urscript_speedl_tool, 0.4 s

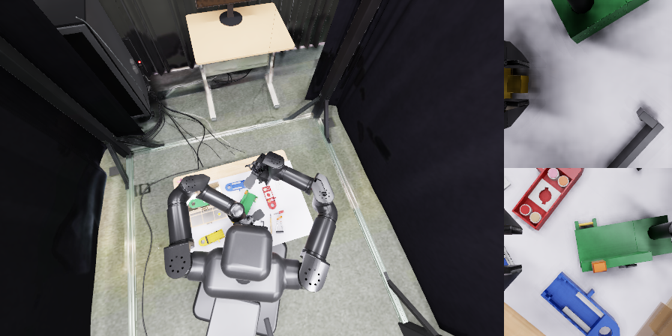R 55 1141 397, -5 100 -7, -82 0 57, 29. L -41 1246 110, -9 99 -6, 58 1 -81, 33. Camera 1294, 2 92 38, 100 -2 0

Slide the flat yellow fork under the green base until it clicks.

speedl(in_tool([0.000, 0.000, 0.000, 0.00, 0.00, 0.00]), a=5) # right
rq_move(182) # right
speedl(in_tool([0.001, 0.000, 0.010, 0.00, 0.00, 0.00]), a=5) # left
rq_move(176) # left
